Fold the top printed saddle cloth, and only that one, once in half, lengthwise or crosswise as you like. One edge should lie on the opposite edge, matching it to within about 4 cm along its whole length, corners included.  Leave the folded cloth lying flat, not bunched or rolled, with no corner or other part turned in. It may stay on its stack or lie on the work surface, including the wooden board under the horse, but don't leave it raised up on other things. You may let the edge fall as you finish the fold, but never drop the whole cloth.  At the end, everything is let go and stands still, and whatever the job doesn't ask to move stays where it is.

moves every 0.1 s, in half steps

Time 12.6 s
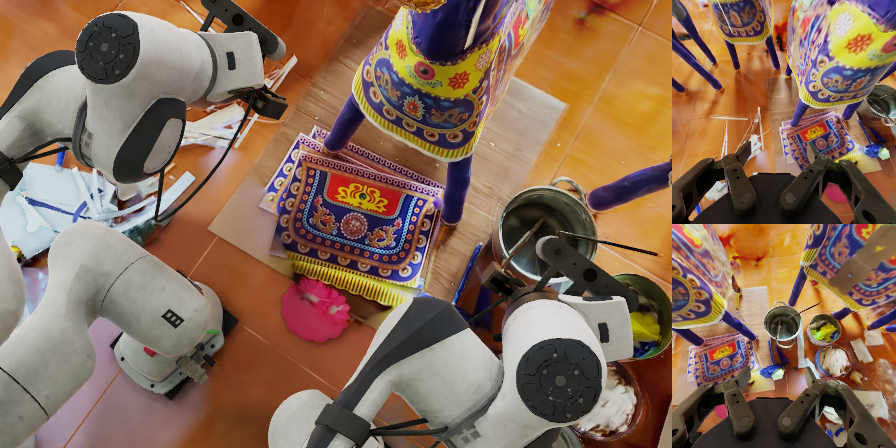C573 R570706286527590534578500438088e465653181 L472700366530587539576502435088e389656237

R494520509498496502460
R486540519496494501460
R477564530493488503460
R472578543493486503472
R471586549491484504488
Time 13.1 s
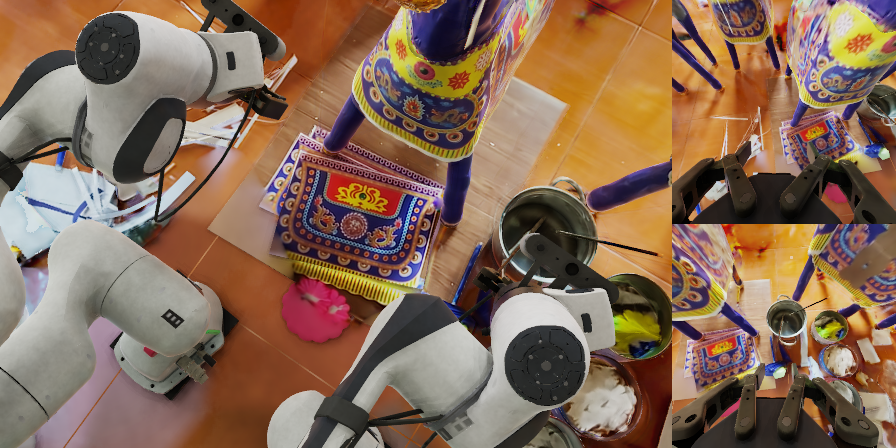C573 R567714288524592532581499441046e467652181 L472700366530587539576502435088e389656237

R479564541493486503500
R479564543493486503500
R478566544495486505500
R474576548493484505500
R477562540495488505500
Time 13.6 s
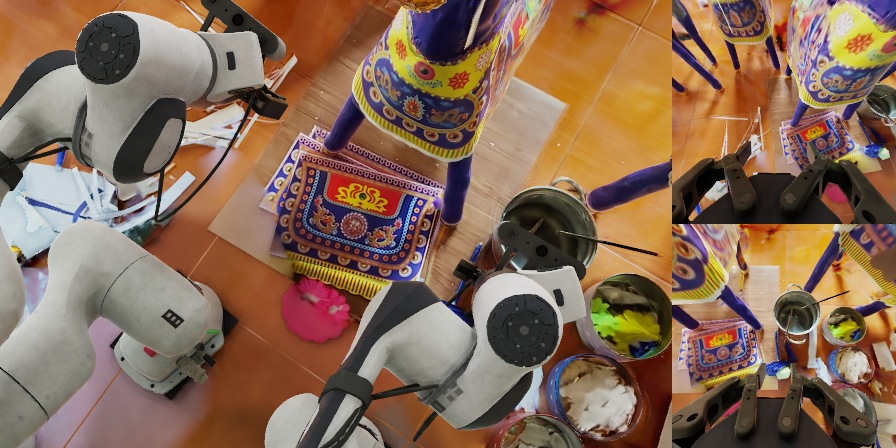C573 R563727294520594529585498448044e474645184 L472700366530587539576502435088e389656237

R477566542495486505500
R476568544495486505500
R471578549495484505500
R475562540495488505500
R475568542495486505500
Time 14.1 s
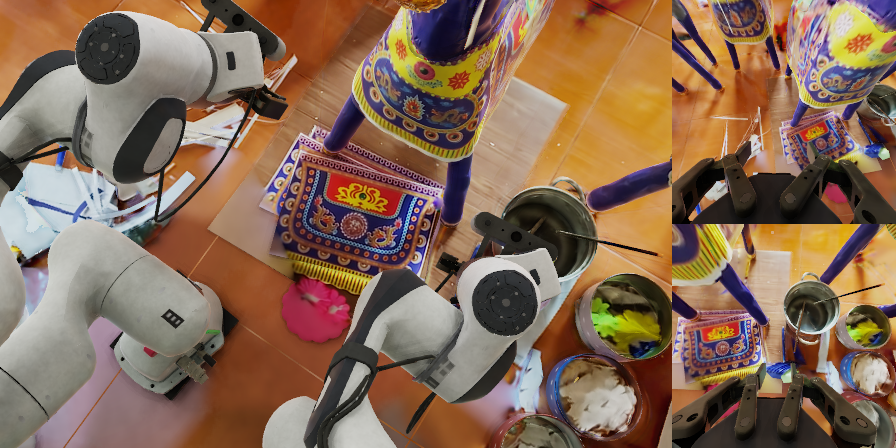C573 R559740300516595526589498454044e483637191 L472700366530587539576502435088e389656237

R474570544493486505500
R471580549493484505500
R475564540495488505500
R475570542495486505500
R474572544492486507500
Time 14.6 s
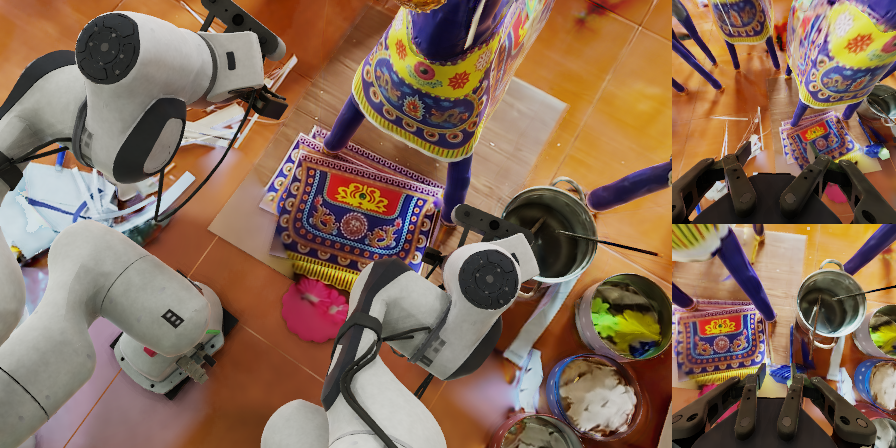C573 R554752305512597523592498460044e492630203 L472700366530587539576502435088e389656237

R473580550492484507500
R479562543495488505500
R480566547493486505500
R479572549493486505500
R476580554492484507500
